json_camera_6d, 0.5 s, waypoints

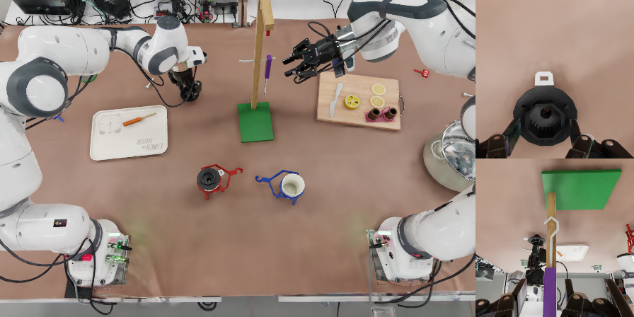R 168 -310 964, -84 25 47, 9 93 -35, 45. L -205 -274 1176, 1 37 93, 89 42 -18, 58. Camera 1045, -1 -36 -93
{"right": {"position": [0.168, -0.310, 0.964], "rotation": [0.530, 0.253, 0.809, 0.086, 0.934, -0.348], "gripper": 0.045}, "left": {"position": [-0.205, -0.274, 1.176], "rotation": [0.457, -0.828, 0.326, 0.890, 0.420, -0.178], "gripper": 0.058}}

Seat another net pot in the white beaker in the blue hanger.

{"right": {"position": [0.168, -0.309, 0.963], "rotation": [0.534, 0.250, 0.808, 0.084, 0.935, -0.345], "gripper": 0.045}, "left": {"position": [-0.205, -0.278, 1.180], "rotation": [0.441, -0.841, 0.314, 0.897, 0.409, -0.166], "gripper": 0.058}}
